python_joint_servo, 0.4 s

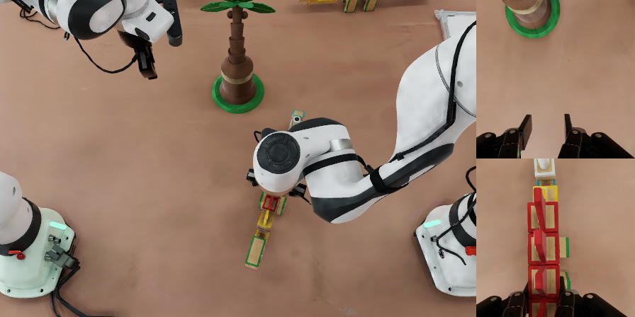R joints 33 9 48 -142 -28 143 124, 90 -80 108, 17 -7 -98, -33 -95 1, 32. L joints -12 -15 -31 -138 -7 124 41, 337 216 263, 0 0 -100, -98 -20 0, 42. Camera -236 -6 1048, 40 2 -92, 0 -100 -2
right.servo_j([0.583, 0.151, 0.831, -2.480, -0.490, 2.495, 2.156])
right.gripper.move(0.032)
left.servo_j([-0.208, -0.269, -0.541, -2.401, -0.128, 2.171, 0.710])
left.gripper.move(0.042)

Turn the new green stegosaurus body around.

right.servo_j([0.602, 0.195, 0.802, -2.491, -0.532, 2.527, 2.187])
right.gripper.move(0.000)
